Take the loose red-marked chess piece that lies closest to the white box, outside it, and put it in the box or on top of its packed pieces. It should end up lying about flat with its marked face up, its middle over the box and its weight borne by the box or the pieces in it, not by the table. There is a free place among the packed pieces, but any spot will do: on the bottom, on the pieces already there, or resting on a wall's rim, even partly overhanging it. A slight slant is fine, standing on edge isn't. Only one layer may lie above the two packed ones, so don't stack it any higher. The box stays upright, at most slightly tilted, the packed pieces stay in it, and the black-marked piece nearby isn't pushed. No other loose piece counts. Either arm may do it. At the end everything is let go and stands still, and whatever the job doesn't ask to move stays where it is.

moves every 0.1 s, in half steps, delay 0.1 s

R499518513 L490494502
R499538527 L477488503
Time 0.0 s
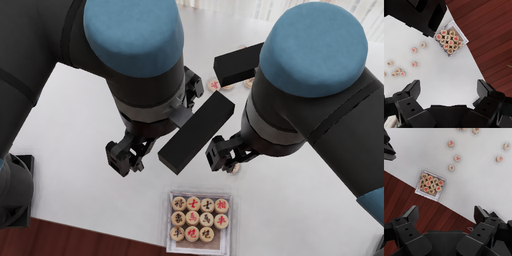C571 R521662298498600500594502533085 L488663304501600498434499425085

R499572547500500500489 L458478506
R500600564499500499489 L441470510
R499634579499500499480 L432468510
R500660592499500499480 L431468511
R500680595500500497481 L441472510
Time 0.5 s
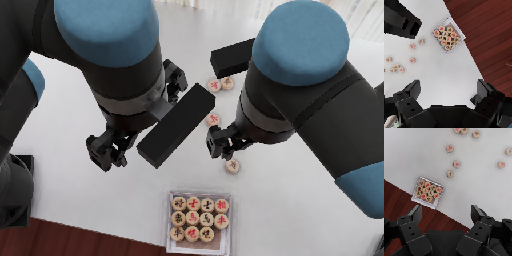C571 R520673306498600500594502533075 L482660305501600498434499425085

R502692596500500497482 L451476508
R503702589500500497482 L466484506
R503706583499500496483 L477490503
R506704569497500497491 L487496502
R505702558497500497492 L494498500
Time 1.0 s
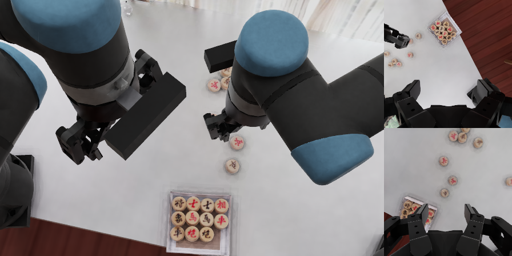C571 R519700321499600501594501533052 L476657306501600498434499425085

R506678539
R506654525
R504620513
R506594506
R506564500
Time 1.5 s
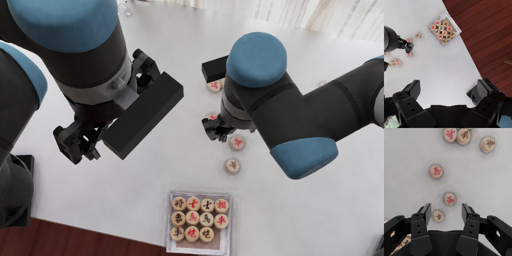C571 R519725327499600500594501533048 L475656306501600498434499425085

R506540497
R504524496
R504514496
R504510496
R504508496
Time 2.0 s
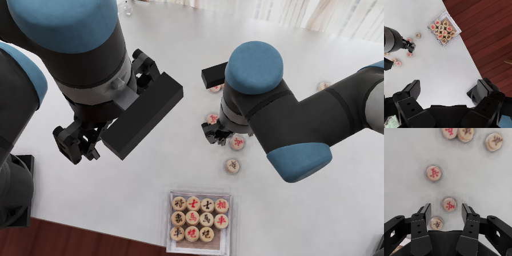C571 R519731328499600500594501533048 L475656306501600498434499425085

R504506496
R503504497
hold
hold
hold
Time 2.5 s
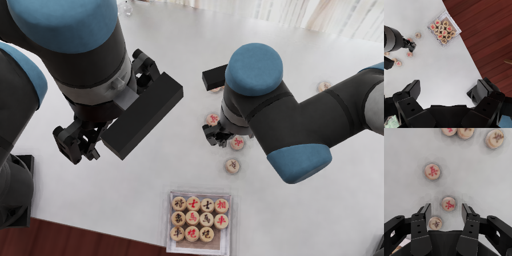C571 R520732327500600499594500533048 L475656306501600498434499425085

hold
R504510499
R507522498
R508532497
R507540498
R504536499
R501530499
R501520499
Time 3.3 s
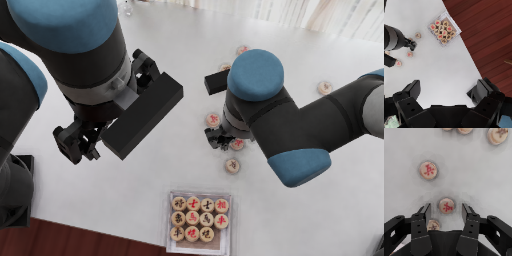C571 R521736327500600499594500533048 L475656306501600498434499425085

R500512500
R500506500
hold
R500502500501500499460
R500500500501500499460
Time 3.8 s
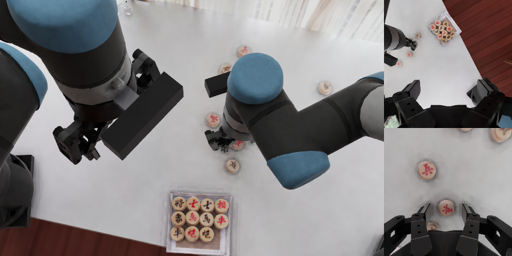C571 R521738327500600499594500533048 L475656306501600498434499425085

R500500500501500499460
hold
R499500499500500500466
R499500499500500500478
R499500499500500500478
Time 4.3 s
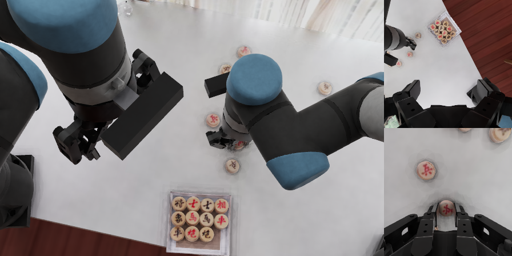C571 R521738327500600500594500533022 L475656306501600498434499425085

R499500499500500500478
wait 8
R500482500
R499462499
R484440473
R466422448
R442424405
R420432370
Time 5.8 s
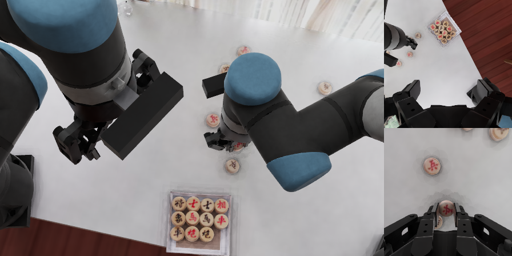C571 R519733324501600500594499533022 L475656306501600498434499425085

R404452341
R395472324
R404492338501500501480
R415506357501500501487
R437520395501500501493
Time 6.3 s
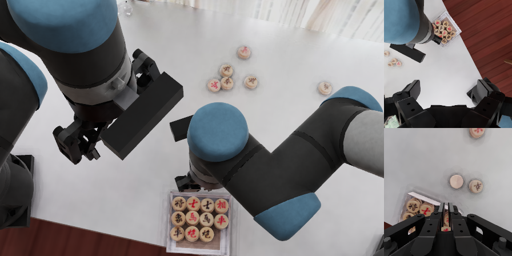C571 R506727301501600500594499533004 L475656306501600498434499425085

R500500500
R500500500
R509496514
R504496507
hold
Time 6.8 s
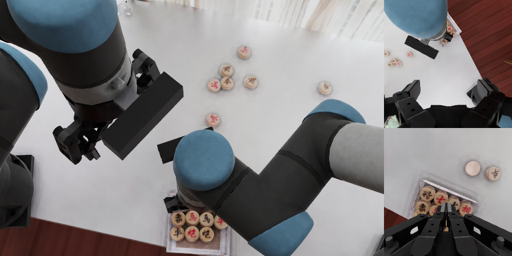C571 R502728295501600500594499533001 L475656306501600498434499425085

hold
hold
R507490518500482500514
R512482537500466500514
R524486570499436499540
R532490600500412500540
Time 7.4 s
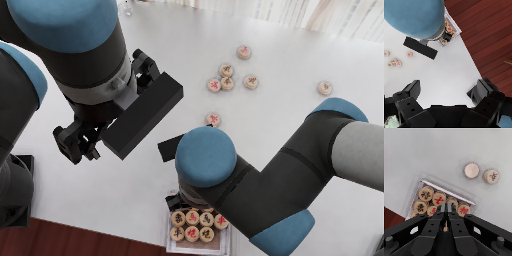C571 R503727297501600500592499539007 L475656306501600498434499425085

R535504608500406500535
R533516607500406500533
R527528584500422500520
R518534562500438500507
R512528539500458500500
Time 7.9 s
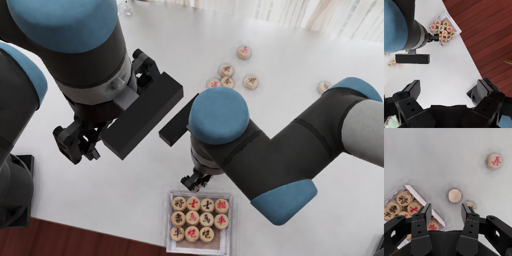C571 R508728311501600500566500575047 L475656306501600498434499425085

R506518523500474500500
R503512511500486500500
R502506507500494500500
R500504503
hold
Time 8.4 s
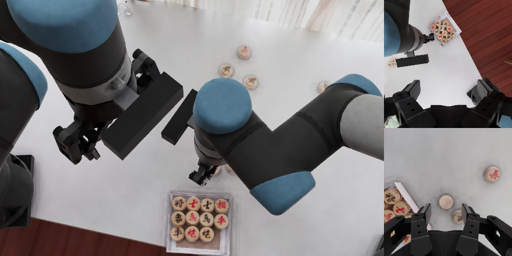C571 R509731314501600500555500584048 L475656306501600498434499425085

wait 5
R500512500
R500526500
R499538499
R500544497
R500540497
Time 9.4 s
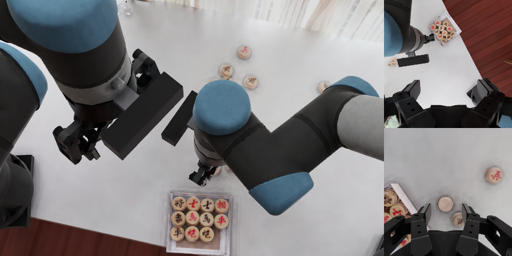C571 R509734315501600500555500584048 L475656306501600498434499425085

R500534497
R500522497
R499514499
R499508499
hold
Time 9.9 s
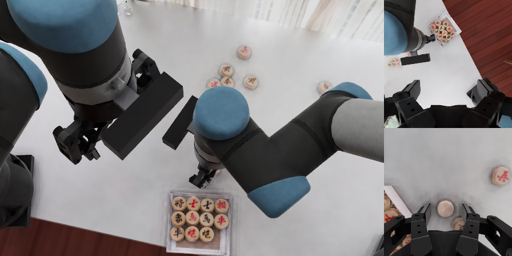C571 R509738315501600500555500584048 L475656306501600498434499425085

R499502499500500500460
R500500497500500500460
R500500497500500500460
hold
R500500500500500500466
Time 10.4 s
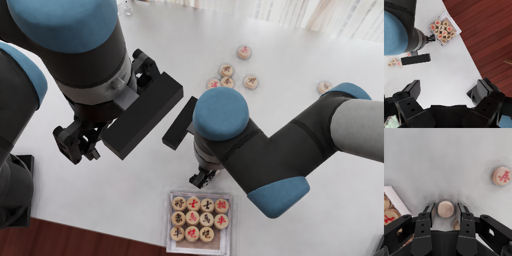C571 R509739314501600500555500584028 L475656306501600498434499425085

R500500500
hold
hold
R500500500500500500514
R500480500500500500477 L510502493509504503500
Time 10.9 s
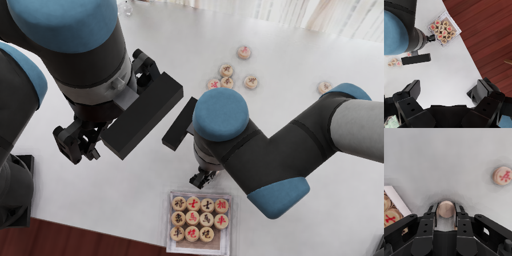C571 R509739314501600500555500584023 L475656306501600498434499425085

R500460500500500500477 L521502487518508504500
R501428499484498502477 L541504475534514508491
R503400497470494505472 L556504465545520510491
R504368493442490508478 L575506453561526514483
R507342490418486513477 L589506445571532518483
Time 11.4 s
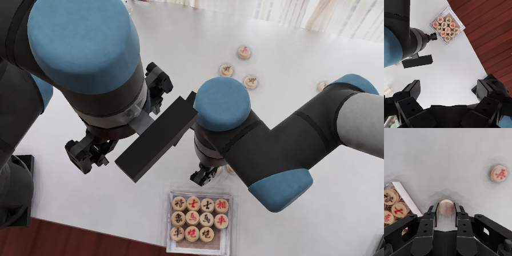C571 R509732313501600494554505584023 L479657303498599510430506428081

R512322484400484515477 L601506439578534520484
R515308481389482518477 L608506434584538520485
R522300477382482519490 L610508434585538521485
R525296474379482519490 L613508434587540520485
R532296470376482519490 L616510437588540521487
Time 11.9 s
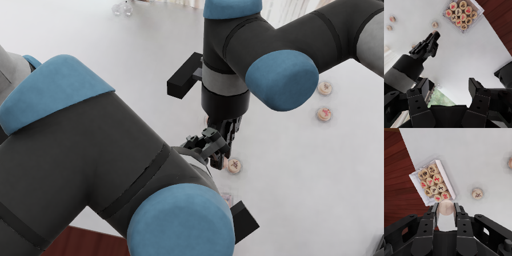C571 R511708311498585447545548575023 L494658295493587549418523448061

R535296467376482519490 L619512440588540521488
R537304461379484519490 L618514450584538520494
R540314458383484518490 L617516457581536520495
R536344457400488515490 L600518477570532517500
R533372457414490514490 L583520494560528516500
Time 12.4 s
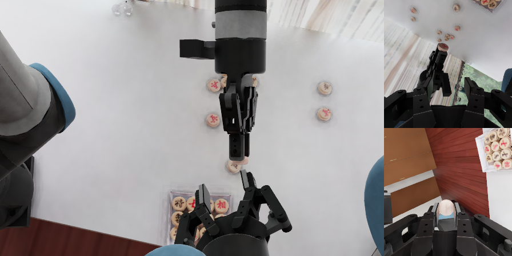C571 R517680304500536407533588534023 L511660288498556583407530477048

R523408461434492511490 L558518506547522512500
R518436464451494508490 L538516515536518509500
R511460474468496505490 L523510511523512505500
R507478484480498503490 L513506507513508504500
R503488491490498502490 L507504504507504501500
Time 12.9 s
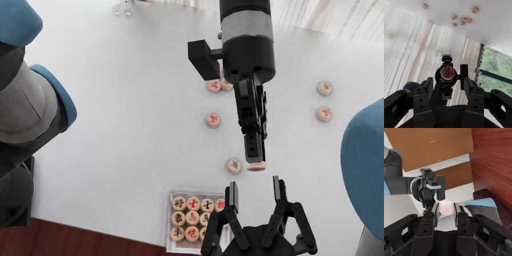C571 R520667298504503400528596504023 L520663289504535594404528494048

R501494496 L503502500
R501496499
hold
hold
hold
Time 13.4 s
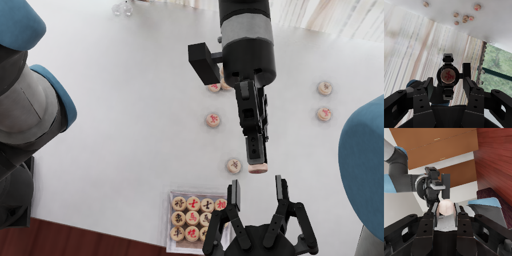C571 R521666297504500400528596501023 L520663289505533594404527496048

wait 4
L502504513
L502510524
L502512535
L504514542
L504510540500500500490
L502508535499500499490
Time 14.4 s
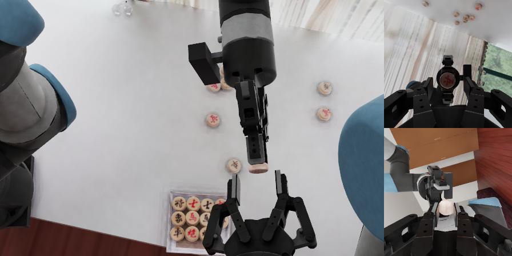C571 R521665297504500400527596501023 L520665292506532594404527497048

L500504525499500499490
L500500517
L500498511
L500496508
L502496507
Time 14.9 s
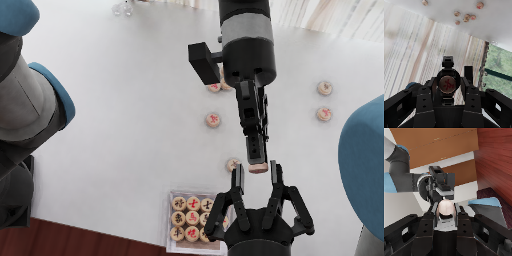C571 R521665297504500400527596501023 L521666295506532594404527497038

L500496506
L500496506
L499496504
L500498503
hold
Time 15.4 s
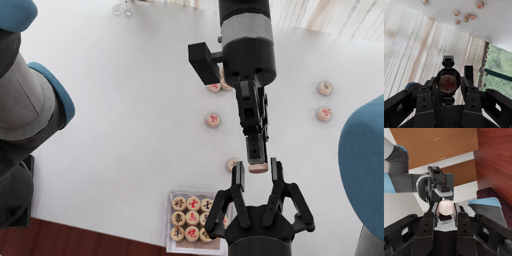C571 R521666297504500400527596501023 L521665296506533594404528497038

hold
hold
hold
L500502497500500500489
L500502497500500500489
L500502497500500500489
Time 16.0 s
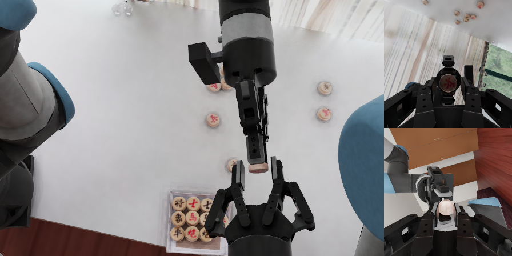C571 R521666297504500400527596501023 L521665296506533594404528496037

hold
hold
hold
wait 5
L500498500500500500473
L500498500500500500473
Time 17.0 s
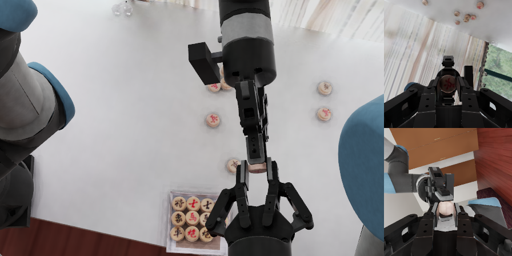C571 R521666297504500400527596501023 L521666296506533594404528496026

L500498500500500500473
hold
L499500501500500500477
L499500501500500500477
L499500501500500500477
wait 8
R500500500500500500526
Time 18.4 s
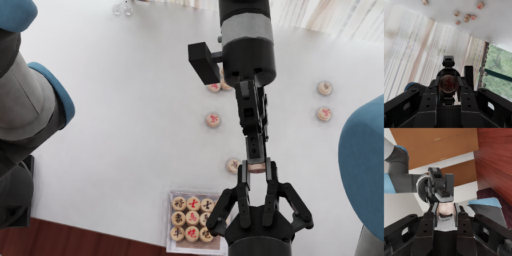C571 R520666297504500400527596501023 L521666296506533594404528496023

R500500500500500500526
R500500500500500500526
R500500500500500500526
R500500500500500500518
hold
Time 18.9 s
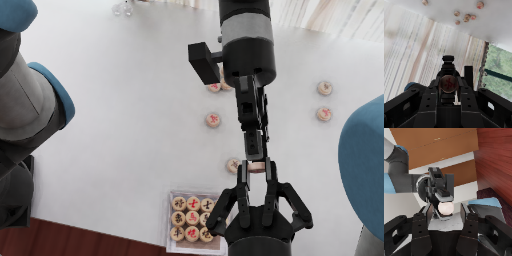C571 R520666297504500400527596501046 L521666296506533594404528496023

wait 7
R500502508 L494508483
R502504518 L488516466
R506514531520504497500 L464546474477500500490
R511524544538506495500 L445576486453500499490
R518542551561510492500 L420608514424500499490
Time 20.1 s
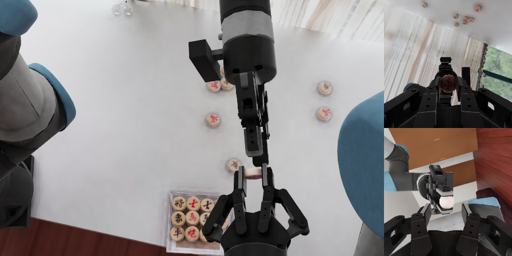C571 R521666299504502400528596503048 L519668293506535593404528496023

R524554556579514490500 L405630539401500499490
R531564557592516488500 L398644557385500498490
R535572556597518488500 L395652568378502497490
R539576552599518487500 L398656577374502495490
R541578550602518487500 L401658580371502493490
